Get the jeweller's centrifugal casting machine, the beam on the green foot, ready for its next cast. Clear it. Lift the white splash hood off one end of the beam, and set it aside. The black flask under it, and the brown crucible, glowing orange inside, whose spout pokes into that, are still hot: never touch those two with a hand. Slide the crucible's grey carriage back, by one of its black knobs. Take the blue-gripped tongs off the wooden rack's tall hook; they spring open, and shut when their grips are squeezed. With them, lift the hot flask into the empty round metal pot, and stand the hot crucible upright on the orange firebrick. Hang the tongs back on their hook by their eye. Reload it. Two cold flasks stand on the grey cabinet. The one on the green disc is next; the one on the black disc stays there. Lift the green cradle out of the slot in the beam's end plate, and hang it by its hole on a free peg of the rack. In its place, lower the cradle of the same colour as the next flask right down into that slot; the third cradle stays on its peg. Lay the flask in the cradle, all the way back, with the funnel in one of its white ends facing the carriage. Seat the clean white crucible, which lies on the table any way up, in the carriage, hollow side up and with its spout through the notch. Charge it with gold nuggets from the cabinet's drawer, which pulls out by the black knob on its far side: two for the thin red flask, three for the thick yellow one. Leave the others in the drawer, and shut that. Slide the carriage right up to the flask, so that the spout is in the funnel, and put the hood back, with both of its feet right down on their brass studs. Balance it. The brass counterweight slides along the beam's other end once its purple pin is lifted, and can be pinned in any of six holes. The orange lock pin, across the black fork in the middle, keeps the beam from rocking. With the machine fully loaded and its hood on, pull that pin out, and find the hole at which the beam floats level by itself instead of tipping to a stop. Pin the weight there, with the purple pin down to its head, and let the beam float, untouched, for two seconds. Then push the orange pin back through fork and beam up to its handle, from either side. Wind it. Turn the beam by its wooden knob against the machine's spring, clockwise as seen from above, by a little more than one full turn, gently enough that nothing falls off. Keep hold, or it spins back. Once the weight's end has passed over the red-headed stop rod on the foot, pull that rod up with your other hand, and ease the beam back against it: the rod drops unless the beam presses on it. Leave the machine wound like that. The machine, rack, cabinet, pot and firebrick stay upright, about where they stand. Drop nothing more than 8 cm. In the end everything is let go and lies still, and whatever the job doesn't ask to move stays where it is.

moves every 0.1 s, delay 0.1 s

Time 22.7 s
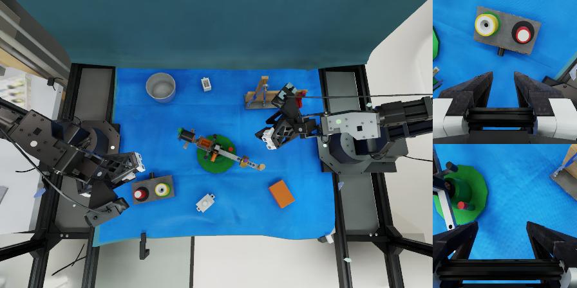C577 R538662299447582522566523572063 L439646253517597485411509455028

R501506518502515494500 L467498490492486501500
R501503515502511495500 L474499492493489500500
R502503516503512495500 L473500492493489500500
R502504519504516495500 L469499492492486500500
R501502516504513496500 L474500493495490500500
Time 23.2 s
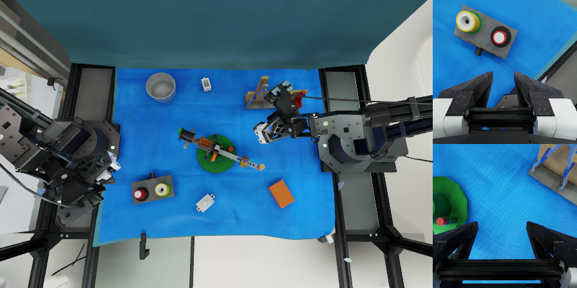C577 R539666305461586534581514556063 L427642248523594476423502436028

R501500517505513497500 L487504497499496501500
R502500521506516497500 L498507502
R503500524508519496500 L501507503
R504500525509520497500 L502507503
R502497517507513498500 L502507503
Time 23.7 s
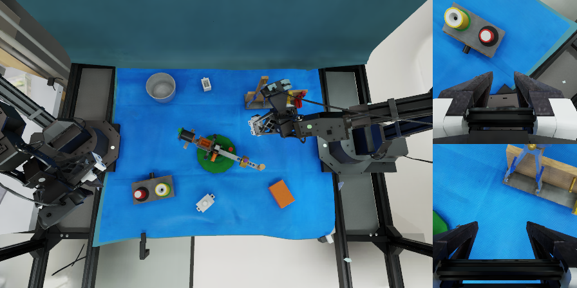C577 R541669313478585549594505534063 L423641247524593473424501435028

R501496516507511499500 L501508503
R501494516507512500500 L501506502
R501494516507512500500 L501503501
R501494513506508500500 L501501501
R500493511505507501500
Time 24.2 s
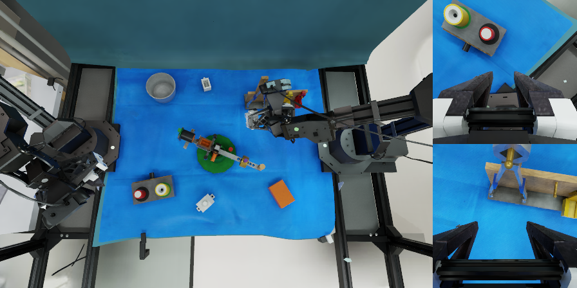C577 R541670318488581558598500520063 L423643248523594475425501434028

R501493511506507501500
R501492513507509502500
R501492513507509502500
R501492512506508501500
R500492508504504501500
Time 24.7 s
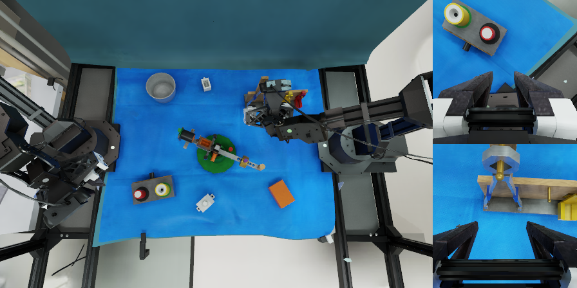C577 R541670322495576564600499509063 L423643248523594476425501434028

R500492505503502502500
R500492504502502502500
R501493504
R501493504
R500493503
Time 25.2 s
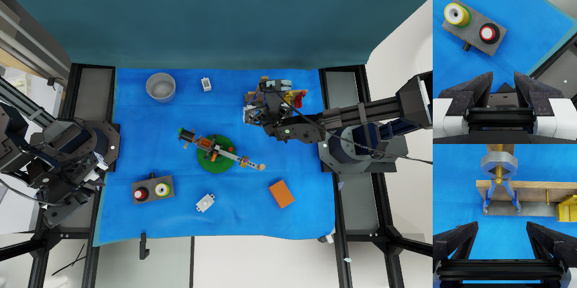C577 R541670322496576565600499507063 L423643248523594476425501434028

R500494503
R499496502
R500497501
hold
hold
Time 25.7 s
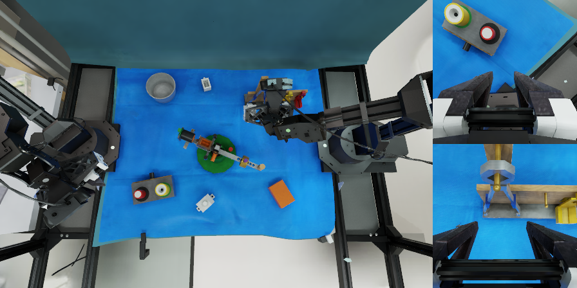C577 R541669323495575566600500507063 L423643248523594476425501434028

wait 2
R500501508
R499501513501501500500
R498501516
R499503514
R499504511
